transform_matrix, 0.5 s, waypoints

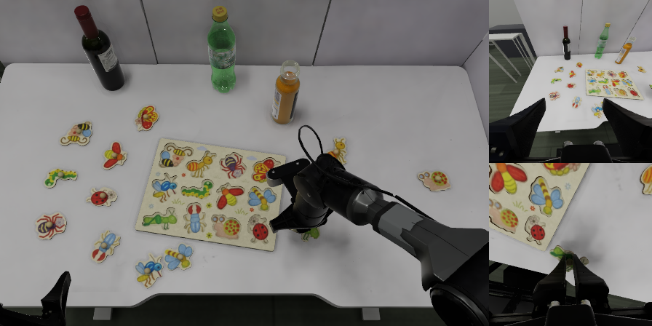R 252 -121 74, 1 0 -100, 38 -92 0, 11. L 109 307 238, 84 -2 -54, -3 -100 -2, 99. Camera 9 -3 847, 44 0 -90, 1 -100 1
right matrix: 0.924 0.383 0.005 0.252 0.383 -0.924 0.000 -0.121 0.005 0.002 -1.000 0.074; gripper: 0.011
left matrix: 0.536 -0.033 0.843 0.109 -0.035 -0.999 -0.017 0.307 0.843 -0.020 -0.537 0.238; gripper: 0.099

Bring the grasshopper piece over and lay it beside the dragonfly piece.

right matrix: 0.503 0.864 -0.001 0.169 0.864 -0.503 -0.004 0.069 -0.004 0.001 -1.000 0.063; gripper: 0.000
left matrix: 0.536 -0.034 0.843 0.109 -0.035 -0.999 -0.018 0.307 0.843 -0.020 -0.537 0.238
